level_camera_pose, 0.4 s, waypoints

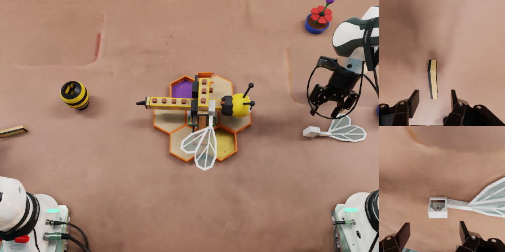R 430 949 399, -24 81 -53, 97 25 -6, 76. L -691 965 371, 50 85 16, -27 -2 96, 51. Camera 1042, -1 93 36, 100 2 0
R607737350476581447597525494076 L327741343550585516473498596051

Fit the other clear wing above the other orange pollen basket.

R605746345477582447597524494076 L331751342549586514475499597052
